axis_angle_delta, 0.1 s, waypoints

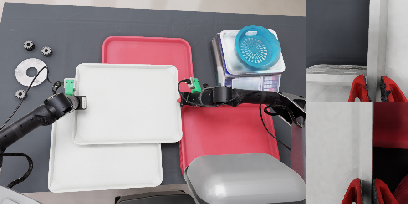R 433 -46 109, 22 39 -89, -3 -91 -41, 7. L 447 392 108, 34 0 -94, -2 -100 -1, 10. Camera 183 206 1010, 27 -14 -95, -7 -99 13

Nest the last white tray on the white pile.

right position: -3.5 1.9 -0.2; rotation: 0.63 0.66 -0.42 0.2; gripper: 0.0
left position: -3.7 2.0 -0.2; rotation: -0.55 0.70 -0.46 0.5; gripper: 0.0
